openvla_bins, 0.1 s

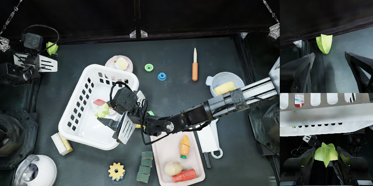R -107 57 677, -86 -12 49, -37 81 -45, 42. L -364 -155 900, 4 -54 84, 98 17 6, 59. Camera 791, -2 -44 -90

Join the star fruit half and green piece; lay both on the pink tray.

128 128 128 128 128 128 132 128 127 131 128 127 129 244
